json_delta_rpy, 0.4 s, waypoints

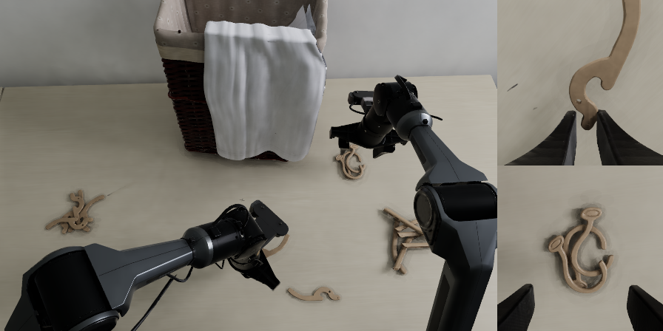R 458 -263 86, 7 1 -100, -10 -100 -1, 70. L 200 -3 67, 5 -7 -100, -71 -70 1, 15. Camera -2 3 855, 48 -1 -88, 0 -100 1

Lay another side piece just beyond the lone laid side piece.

{"right": {"position": {"x": 0.0, "y": -0.1, "z": -0.1}}, "left": {"position": {"x": -10.8, "y": -68.5, "z": -9.4}, "rotation": {"roll": 2.9, "pitch": 1.8, "yaw": -16.9}, "grip": 0.00}}
